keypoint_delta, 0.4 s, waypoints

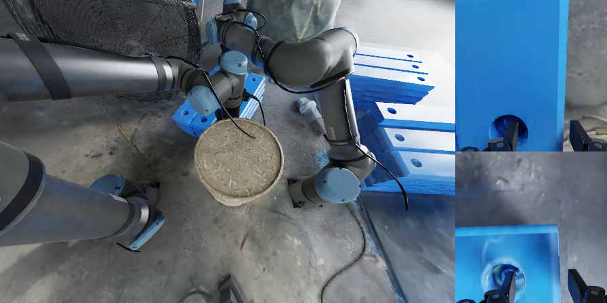R -16 525 846, -14 99 6, 45 1 89, 55. L 17 523 364, 0 100 0, 88 0 -47, 54. Camera 630, 1 91 42, 100 -1 0

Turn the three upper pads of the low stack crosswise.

R500506500502500504496500497 L501506501502500495494500498
